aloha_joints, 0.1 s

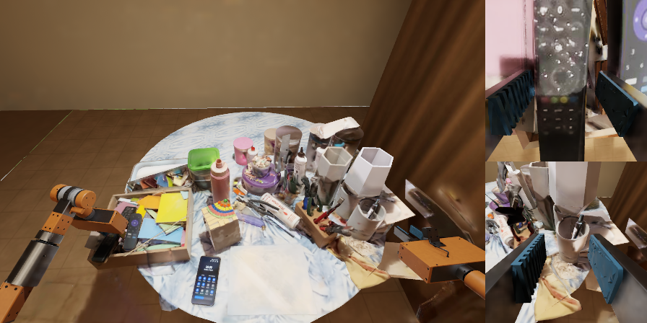R joints 80 -33 -94 -122 22 39 37, 405 -457 259, 88 9 -47, 10 -99 1, 37. L joints -103 -74 101 -100 -17 99 -7, 488 468 109, 18 -1 -98, -12 -99 -1, 56. Torso joints 294. Base. Camera 59 0 852, 73 1 -68, 0 -100 -1
[-1.798, -1.291, 1.770, -1.754, -0.300, 1.736, -0.130, 0.64, 1.391, -0.582, -1.641, -2.125, 0.382, 0.687, 0.638, 0.42, 0.294, 0.000, 0.000, 0.000]

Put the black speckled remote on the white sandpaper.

[-1.792, -1.293, 1.771, -1.745, -0.297, 1.723, -0.128, 0.58, 1.391, -0.582, -1.641, -2.125, 0.382, 0.687, 0.638, 0.43, 0.294, 0.000, 0.000, -0.001]
